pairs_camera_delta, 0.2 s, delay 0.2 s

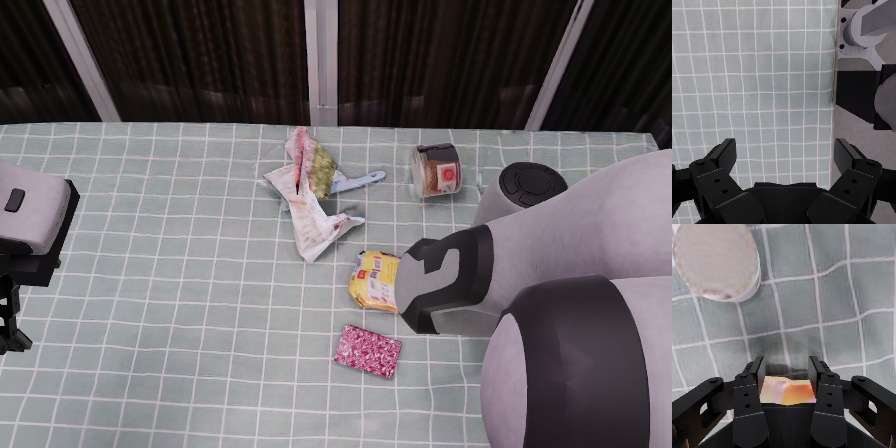R 200 119 921, 0 49 87, -19 86 -48, 40. L -308 79 645, -1 54 84, -7 84 -54, 85. Camera 887, 0 -50 -86

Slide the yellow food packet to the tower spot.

R: position x=-1 y=-2 z=+8 rotation rx=-1.0 ry=-1.2 rz=-1.1 grip=+1
